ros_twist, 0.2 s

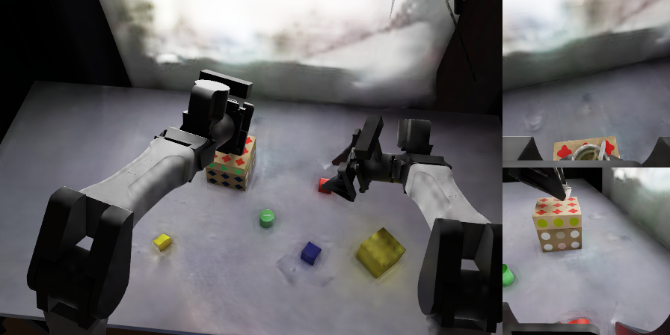R 556 -88 36, 25 88 -41, 96 -27 3, 65. L 559 132 118, 82 -17 -55, -21 -98 0, 40. Camera -4 2 834, 57 9 -82, 17 -99 1

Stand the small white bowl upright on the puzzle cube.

right_twist: {linear: {x: 0.002, y: 0.011, z: -0.015}, angular: {x: 0.00, y: 0.02, z: 0.00}}
right_gripper: {position: 0.064}
left_twist: {linear: {x: 0.001, y: 0.001, z: -0.017}, angular: {x: 0.00, y: 0.00, z: 0.00}}
left_gripper: {position: 0.028}
